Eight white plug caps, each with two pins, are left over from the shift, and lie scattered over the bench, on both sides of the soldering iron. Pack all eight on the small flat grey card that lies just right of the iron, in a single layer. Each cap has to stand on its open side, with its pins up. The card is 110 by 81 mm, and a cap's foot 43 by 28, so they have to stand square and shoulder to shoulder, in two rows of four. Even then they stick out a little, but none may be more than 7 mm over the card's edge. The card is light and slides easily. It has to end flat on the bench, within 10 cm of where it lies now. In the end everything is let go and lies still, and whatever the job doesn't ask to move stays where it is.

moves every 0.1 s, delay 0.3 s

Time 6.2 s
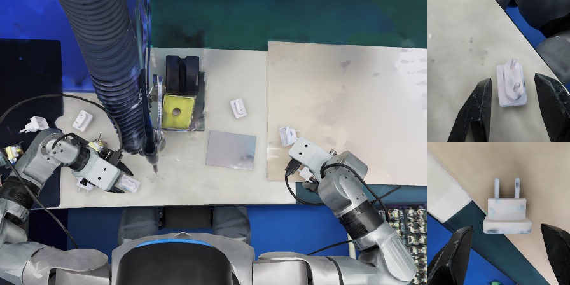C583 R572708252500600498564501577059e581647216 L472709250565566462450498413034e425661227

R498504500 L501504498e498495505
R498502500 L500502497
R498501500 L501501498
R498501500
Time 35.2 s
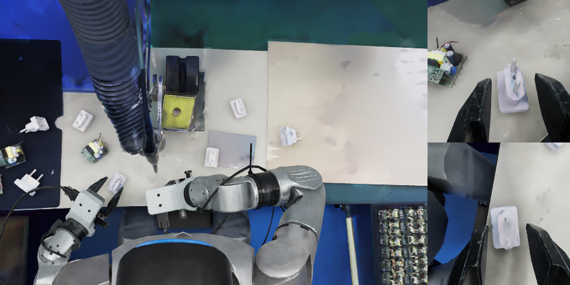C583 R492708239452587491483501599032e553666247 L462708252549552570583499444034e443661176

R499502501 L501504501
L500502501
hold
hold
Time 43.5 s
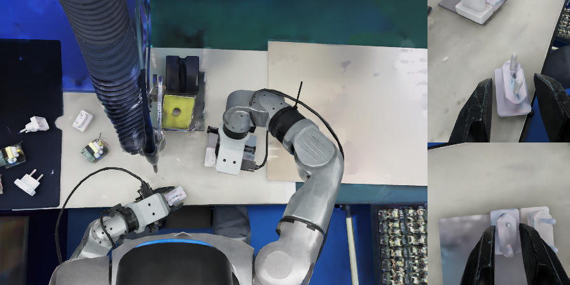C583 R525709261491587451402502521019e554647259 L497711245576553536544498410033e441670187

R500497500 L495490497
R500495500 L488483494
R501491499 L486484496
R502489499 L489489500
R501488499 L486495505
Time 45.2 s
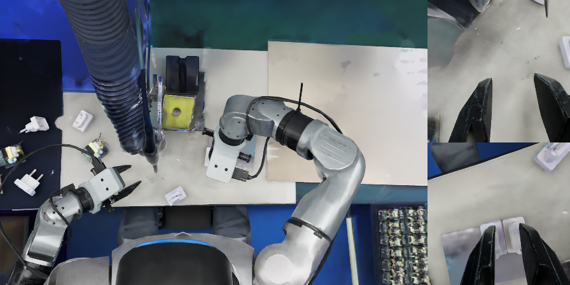C583 R519700257484588455406501535019e559638258 L473706257569560541553497415033e431664192

R484499486502514498500 L467491521497488506500
R485499487502515498500 L466492522497488506500
R483499487503516498500 L463492525497488506500
R485499488503514498500 L465493522497489506500
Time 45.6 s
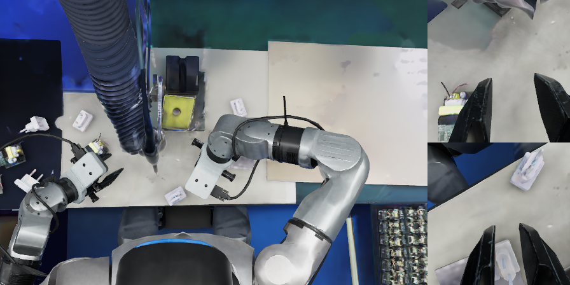C583 R511700250478590461415501552019e559636258 L463703263560566546563497422033e428663195

R488499490503514498500 L466496522497489505500
R489499492503514499500 L467497522497490505500
R489499492502513499500 L468497523497490505500
R493500494501509499500 L476498515498493503500
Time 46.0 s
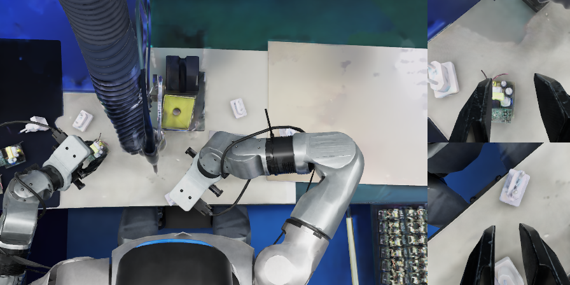C583 R506700246474591468425502566019e557637259 L454701270551571548571497429033e426662200

R494500495501510499500e496513500 L480499513498493503500
R494499495501511499500e495515500 L481498513499493503500
R494499495502511499500 L481497515499493504500
R495499497502509499500 L482498513499493503500
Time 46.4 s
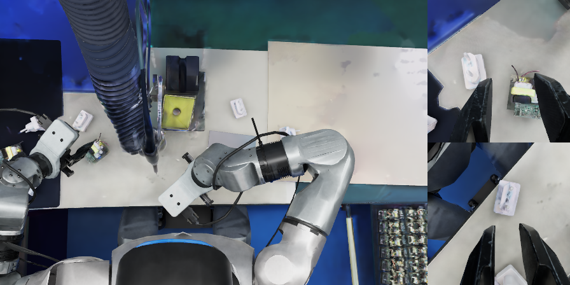C583 R502699244471592474435501576019e554639260 L447702275545575549576497435033e424662206

R497499498501506499500 L485497510500494503500
R498499498501507499500 L486496509500495503500
R497499498501508499500 L486495511500495503500
R497499496501510499500 L485495512501494503500
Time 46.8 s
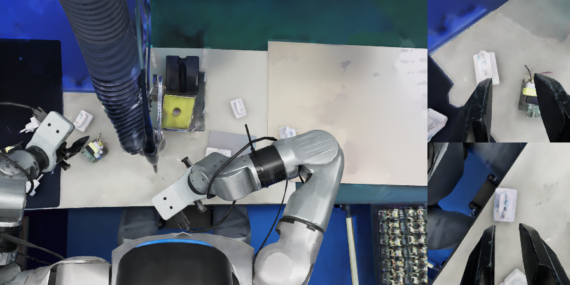C583 R500699242470593479445501583019e552643260 L444702278542577548579496438033e424662209

R497499498501511499500 L484496512500494503500
R499499499501508500500 L485495510501495503500
R500499501501504500500e498500501 L488495508501496502500
Re500496502 L489495506502496502500
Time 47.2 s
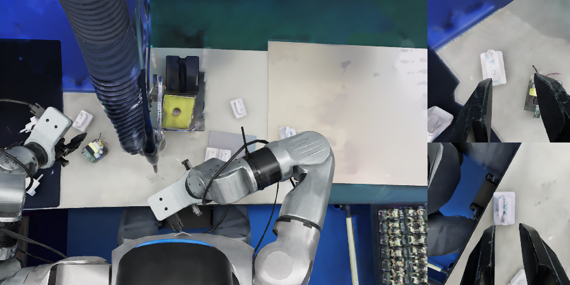C583 R499699241470594483454502589019e550647260 L443703280539578548581496441033e424662211

L490494506502497502500
L490493507502497502500
L491493507502497502500
L492494506502497501500
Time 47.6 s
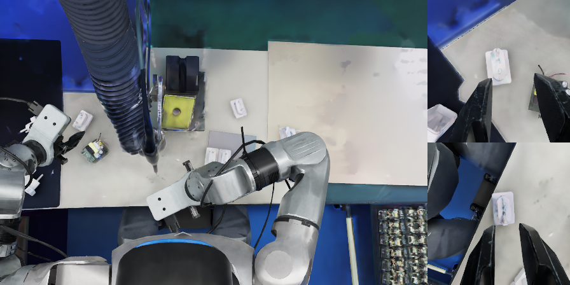C583 R499699241470594485458501591019e549648260 L442703280538579548581496442033e424662212

L495496504
L497497502
L499499501
hold
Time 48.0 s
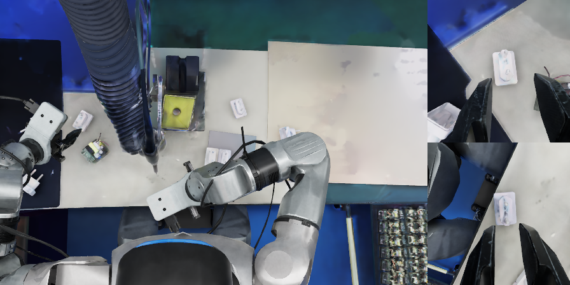C583 R499699241470594484458502591019e549648260 L440702282536579549583497444033e423662212

hold
hold
R497509499500500500514 L502508504
R495516498500500500514 L504514507
R495520498501500500507 L505518508
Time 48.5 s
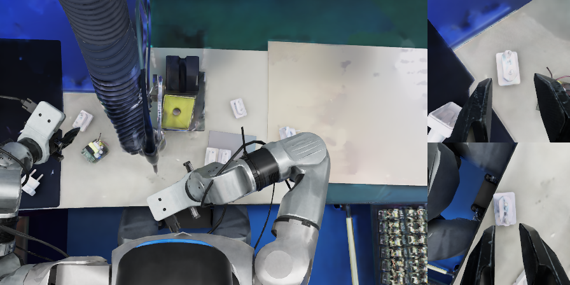C583 R499699241470594484458502591019e549649260 L440702282536579550583498445033e424662213

R496517499 L504517506
R497514499 L504514505
R497512499 L503512503
R498510499 L503510503501500501500
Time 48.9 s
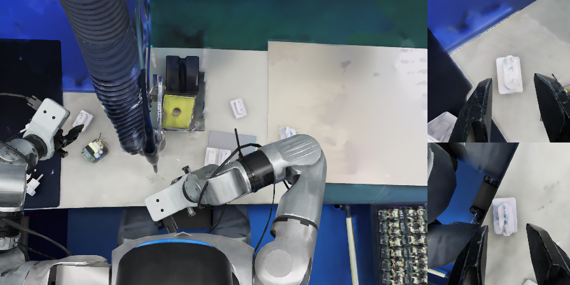C583 R497704240469594485458501591032e548651259 L441706284536578550583497445033e425664214

R498509498 L503509503
R498509498 L504508504
R498509498 L504508504
R499507499 L503506503
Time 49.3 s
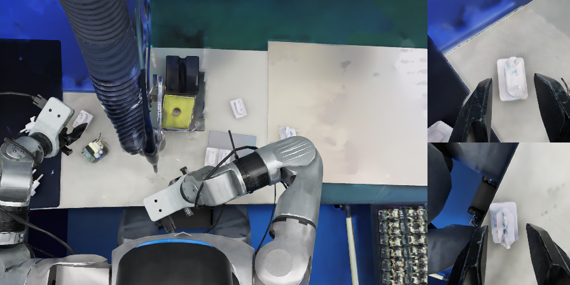C583 R496707240469594486458500591032e547653259 L442709286536579551584497445033e426666216

R500504499 L502503501
R500502498 L502501500
R500501498 L503501500
L503501500
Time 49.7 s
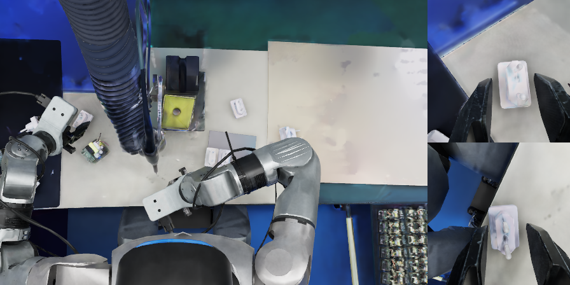C583 R495710240469594486458500591032e546654258 L442712287535579551584498446033e427667217

L503500500
L502500500
hold
hold
hold
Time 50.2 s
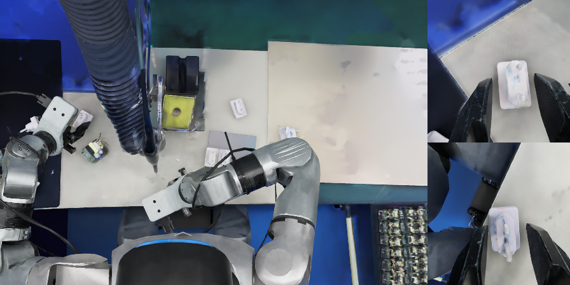C583 R495710240469594486458500591032e546654258 L442712287535579551584498445033e427667217

R500500500500500499467 L500500500500500500467
R500500500500500499467 L500500500500500500467
R501500501500501500482 L501500500500500500482
R500499500499500501488 L500500500500500500489
R499499500499500501488 L500500500500500500489
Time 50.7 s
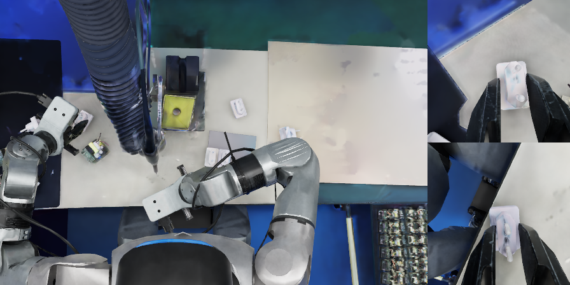C583 R496710240470594486458500591015e546654258 L442712287535578551584498445016e427667217

R499499499500500500488 L499500500500500500489
R501489500500497500490 L500490500
R503478500500493501490 L499479499
R507467501499488502490 L501478497500501499490
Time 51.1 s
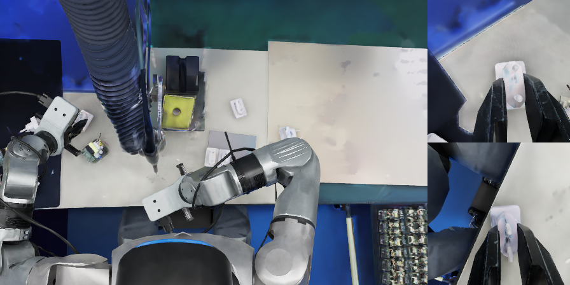C583 R495710240469594485458500591012e546654258 L443712287536578551583498445013e427667217

R512463502498486502490 L502482496501502498490
R511467500497487502490 L502489495501502498490
R515472503497486502490 L506491491501503498490
R521475510498485502490 L511491487502505498490
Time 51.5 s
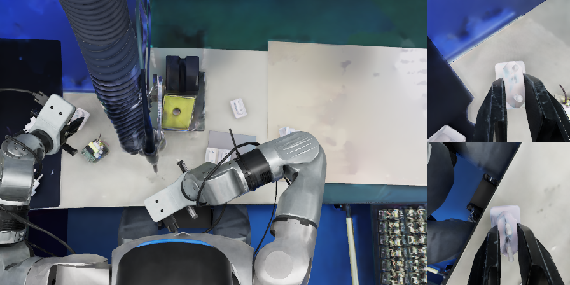C583 R498703241471594484451500587012e548647260 L442706287535578551583500444013e426665216

R520481512500487502490 L510491488502505498490
R522488510499485501490 L516491483503506498490
R526492514500484501490 L522491477504507497490
R526494517501487500490 L522492477504507497490
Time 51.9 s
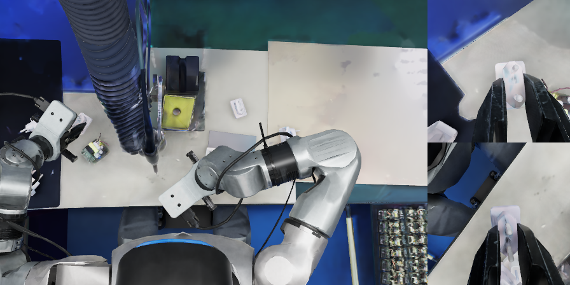C583 R505692244473593477439501579013e557634259 L445704283539577551580499441013e425664213

R524497515501486500490 L524492479505508496490
R524500515501486500490 L527494477506509495490
R525502517501488500490 L529496475506509495490
R527504516501487499490 L530499476507510495490
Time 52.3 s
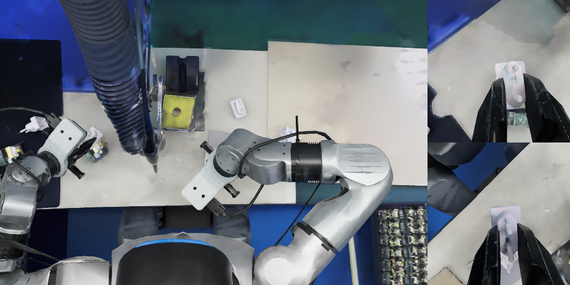C583 R514689248476593472427502568013e565629254 L451702275545574549575498434013e425664206

R528506517501486499490 L532502477507512494490
R523506514501489499490 L527504481505511494490
R521509512501490499490 L530506482505512493490
R521511511501489499490 L533511481505514492490
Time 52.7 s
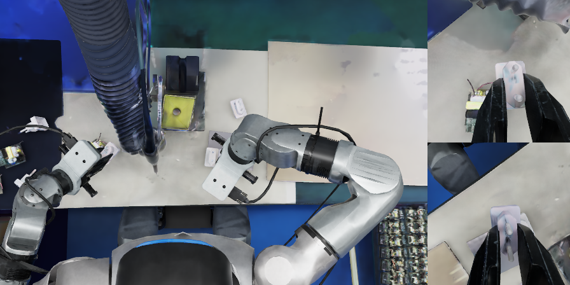C583 R522690254480593469417501556013e568629251 L461701267555568549568498427013e428664197

R516509509501492499490 L526510484503511493490
R511509507501492500490 L528509482502510494490
R509511505501491500490 L533508479501510494490
R509510505501492499490 L531507480501509494490
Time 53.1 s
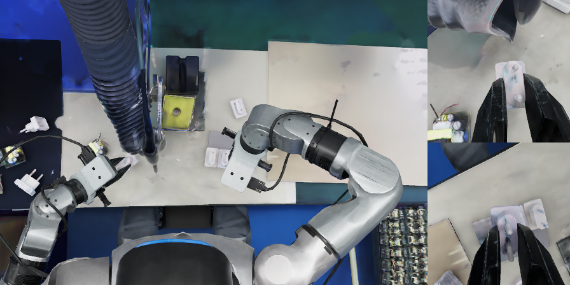C583 R529693258485593467410501544013e569631250 L471703262566559546557500418013e431665194

R508509505501493499490 L531505476500507495490
R506509504501494499490 L532502474499506496490
R506510503500494499490 L534500473499505496490
R505506503500496499490e499508500 L524499481499503497490
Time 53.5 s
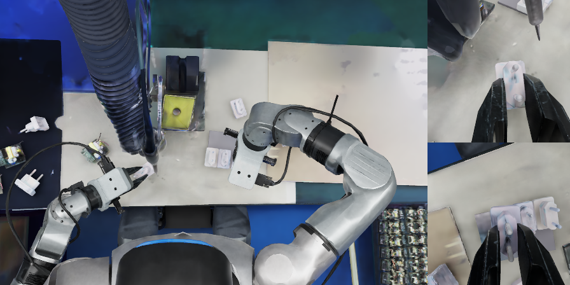C583 R532697259489594466406501534013e568633251 L480705257573554540548501412013e433667192

R504506503e500508500 L520500482499502498490
R502506504501499500490 L519499482
R501506504 L520499481498501498490
R502505503501499500490 L517499483497500498490
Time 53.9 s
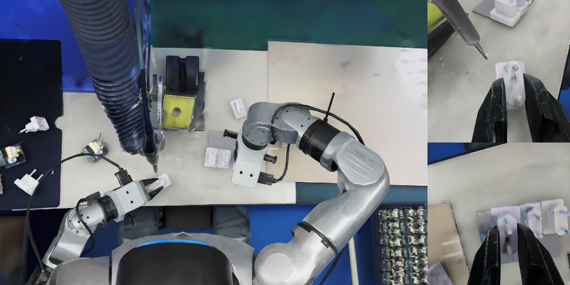C583 R533700259492593465404502527013e567636252 L488705251576553538544501410013e435667189

R501504503 L515499485497500498490
R501502502 L512499488497501498490
R502504502501499500490 L510500490498501497490
R502506502 L508500491498500497490
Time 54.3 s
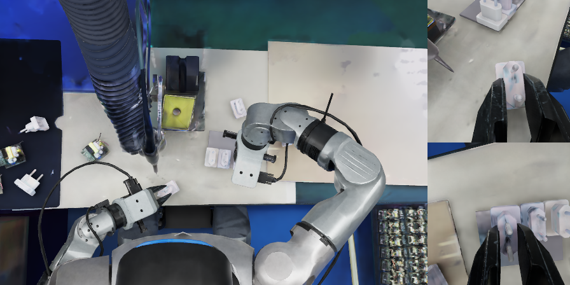C583 R533702259493594465403502525013e566637252 L492705247576553538544501410013e437667187

R502508502501499499490 L508500491498500497490
R502507502501499499490 L508501491497501498490
R503507502 L507502491497501498490
R503505502 L506502492497501497490
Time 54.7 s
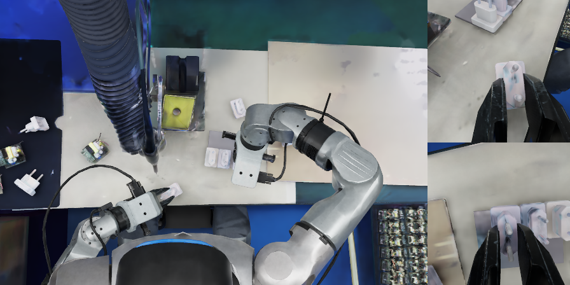C583 R533704259493594466403501523013e566639253 L494706246576553538544501410013e437667187

R503502501 L506501492497500497490
R503501501 L506499493498500497490
R503500501 L506499493498500497490
R503500501 L507499493497501497490
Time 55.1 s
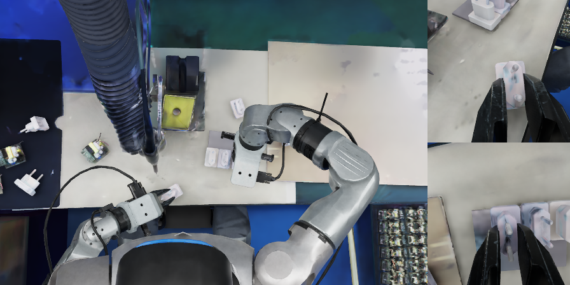C583 R533706260494594467403502522013e565640253 L494707246576553538544501410013e437667186

R503500501 L506499493497501497490
R502500501 L505499494
L503499496
L503499498
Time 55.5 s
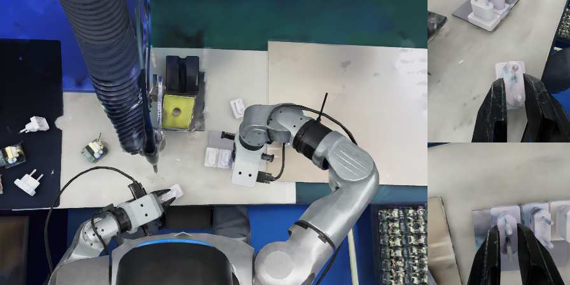C583 R533706260494594467402502522013e565640253 L494707245576553538544501410013e438667186

L502499499
hold
hold
hold
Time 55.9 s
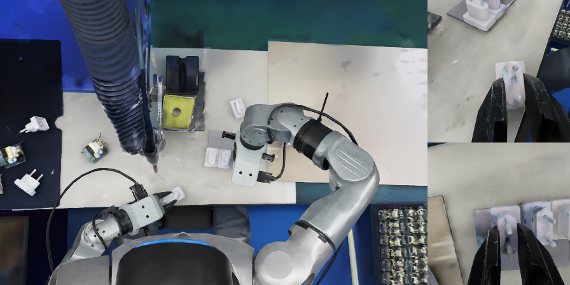C583 R533706260494594467403502523013e565640253 L495707244577553537544499410013e438667186

hold
R500501500500499500509 L500503500500500501509
R500502499 L501506501
R500505499 L501508501
R499507499 L501509502
R499507500 L504508503
R498506500 L505507504
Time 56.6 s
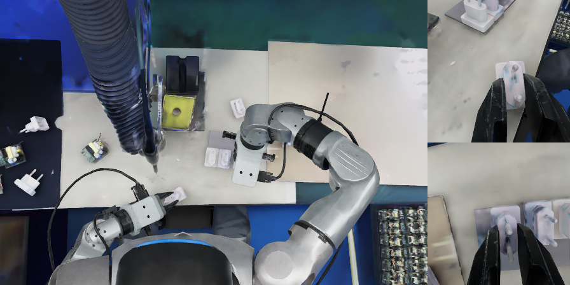C583 R534706260494594467403502523013e565640253 L496707244577552536543498410013e438667186

R498504500 L504505502
R498504499 L503506502
R498504500 L504506503
R499503500 L504506503
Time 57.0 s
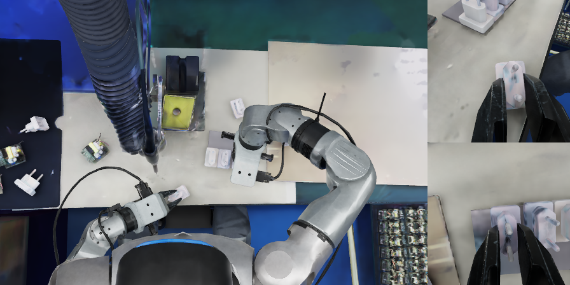C583 R533708260494594466403502522013e564641254 L498709245578551536543498410013e439669187

R500503500 L504507502
R500502499 L501507501
R500502499 L499506500
L498505500
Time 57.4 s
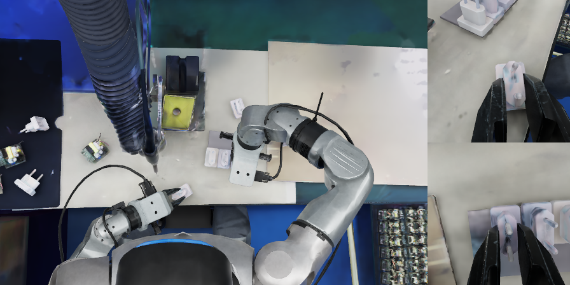C583 R533708260494594466403502522013e564642254 L500709246578551536543498410013e441671188

L498505500
L498505500
L498505500
L498505500
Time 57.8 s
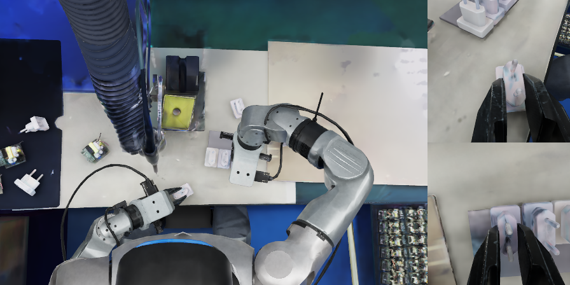C583 R533709260494594467403502522013e564642254 L500710246578551536543498410013e441672188

L498505499
L498504499
L498504499
L498503499
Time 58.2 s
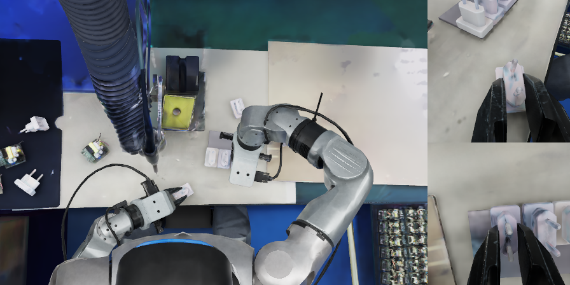C583 R533709260495594467402502522013e564642254 L501710246578551536543499410013e441672189

R500500500500500501514 L498503499499499501521
R500500500500500501506 L498502499500499501521
L501496501502500499512
L501497501
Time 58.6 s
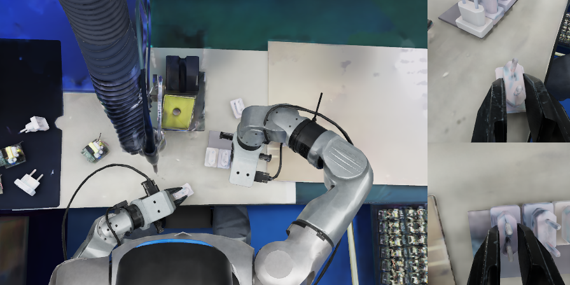C583 R533709260495594467402502522015e564642254 L500711246577552536543498410017e441672189

L502496501
L502497501
L501497501
R500497501 L494487497
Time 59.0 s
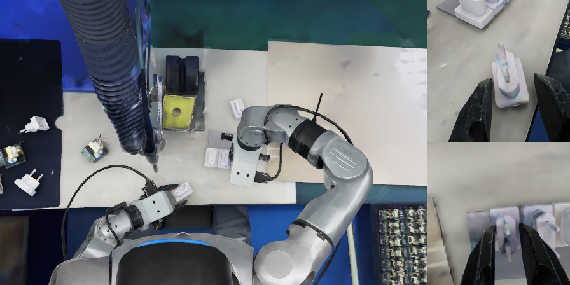C583 R532709260494594466402501522019e564642254 L500712246576553536544498410033e441672188

R500494500 L486478493
R499490500 L479477494498498503500
R497487500 L476480498496496506500
R497486501 L469487502495495509500
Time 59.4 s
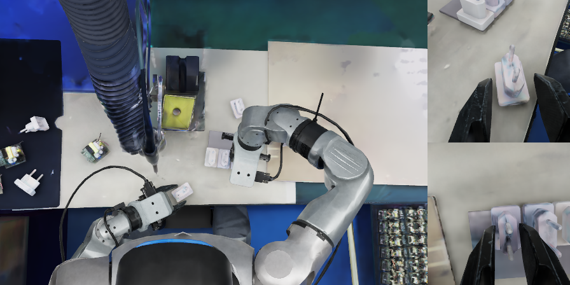C583 R533709260494594467402502522019e564642254 L498710245576553537544500410033e440670187

R497485500 L462492503494494511500
R497485500 L458495504493494511500
R497490500 L471496504495495507500
R497489500500501500500 L470498504496495508500
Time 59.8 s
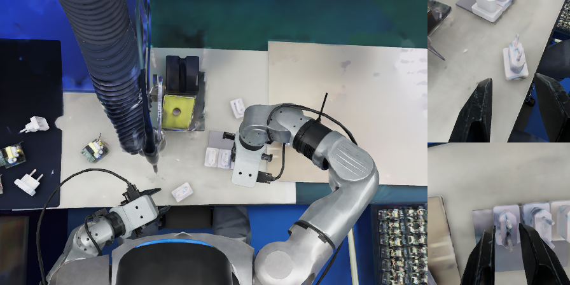C583 R533705260494594467402502522019e565640253 L489704244570561537547500412033e436663184

R497487500500503500500 L465499504494495509500
R496484500500504501500 L457499504493494511500
R496489500500503501500 L469499504495495508500
R494492499500503501500 L468499503495495508500
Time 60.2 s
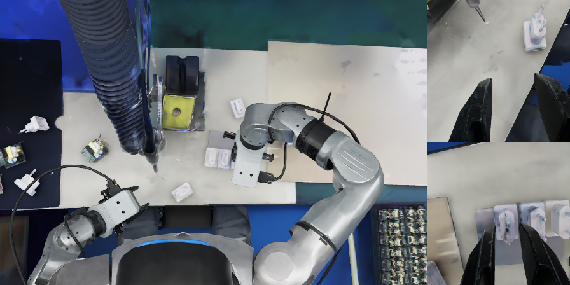C583 R533702260494594467403502523019e566637253 L477703245561570537552499415033e433658184

R492494498 L463499504493494509500
R492494497500503500500 L455499504492493511500
R494496498 L466500504494494508500
R486497494500507500500 L465499504495494509500e490488507
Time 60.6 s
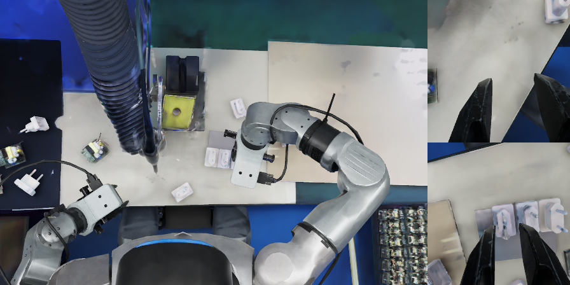C583 R532698259493594467404502527019e567635252 L466702246552578535556499417033e430655184

R477497489500511501500 L460500504493493510500e489486510
R471497485500513501500 L453499505492492512500
R479497490500509501500 L465499506495493508500
R479499490500511500500 L465497506494493508500
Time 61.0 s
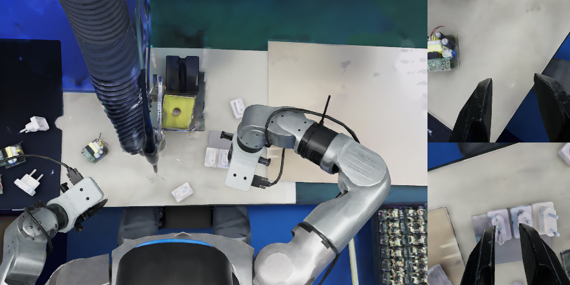C583 R529698257491594467405503532019e567635252 L454702246542586530560499420033e427652186

R475500488500514500500 L459497506493492510500
R473500486500514500500 L457497506493492511500
R473501486501517500500 L455497506491491512500
R474501486501518500500e489515506 L455496507490490513500
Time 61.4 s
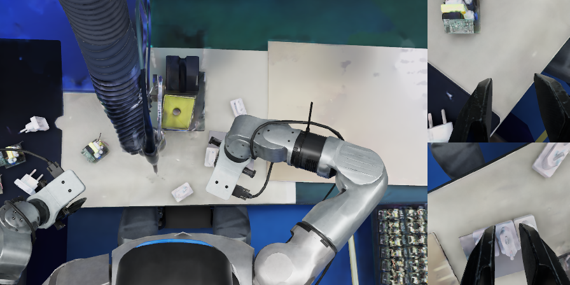C583 R521698253486594468411502545019e566636253 L443702247531592524564498423033e424648190

R481501488500515500500e491514504 L463496506492491511500
R484500491500515500500 L468496504492490510500
R485500493501515500500 L471497504492491510500
R485500490500514500500 L472496505492491510500
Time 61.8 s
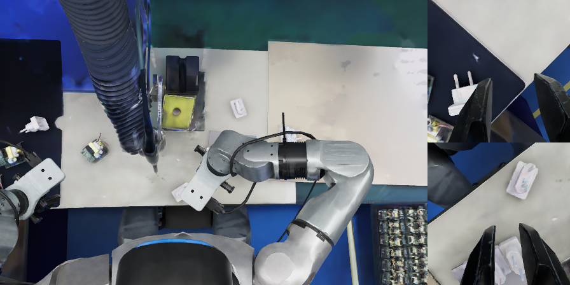C583 R512698248480594472421502562019e562639256 L430702247517598514569498428033e420644197

R492500494500509500500 L480497503496493506500
R493500495500509500500 L482497504496493506500
R492500495500510500500 L483496505495494507500
R492500494500510500500 L483496505494493508500
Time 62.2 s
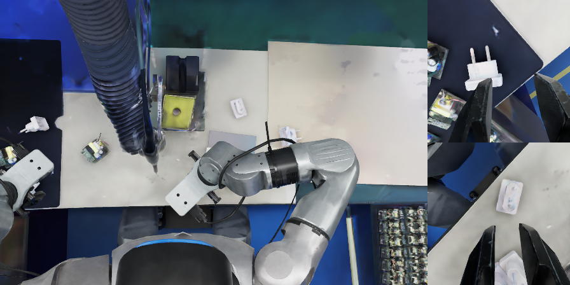C583 R506699245476594476433501574019e558644257 L422702247506600504574498433033e418640204

R494500496500509500500 L484497503495493507500
R495499497500507500500 L486497503497494505500
R495499497500509500500 L486496503494493507500
R494499496500513500500 L485495505492492509500
